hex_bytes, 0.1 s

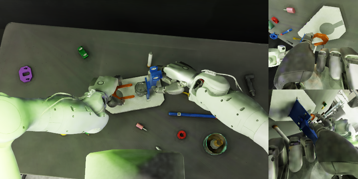R 66 944 305, -72 69 -12, 17 1 -99, 24, tips -49 -75 198, -48 -107 197, -29 -73 101, -9 -77 96, 10 -85 87. L -54 989 280, 27 96 4, -19 1 98, 53, tips -50 66 198, -50 130 198, -23 80 98, -2 81 92, 15 86 84. Camera 1053, 0 96 28, 100 0 0

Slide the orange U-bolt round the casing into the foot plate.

800800800800800800FFF8008008008008008008008008008008008008008008008097FC805800800800E68800800800800800800800800800800800800800800800
